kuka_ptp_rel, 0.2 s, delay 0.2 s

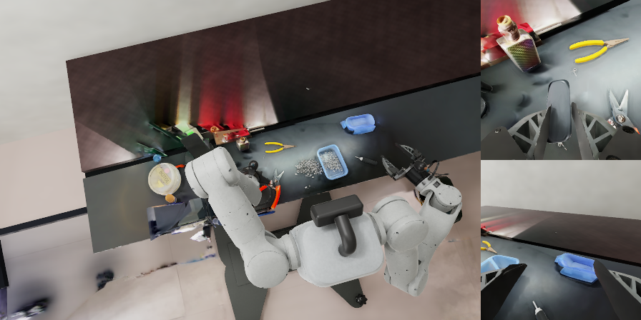R joints -131 -80 148 -107 25 4 69, 255 -413 162, 90 34 -26, 35 -94 -2, 82. L joints 146 74 -97 -135 -132 -32 21, 334 125 92, 48 -26 -84, -48 -88 0, 24. Camera 47 249 1413, 25 -6 -97, -25 -97 0

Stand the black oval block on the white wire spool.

L: PTP_REL {A1 -0.37, A2 -2.26, A3 5.60, A4 3.58, A5 4.50, A6 -1.76, A7 -5.03}
L: GRIP(13.0)
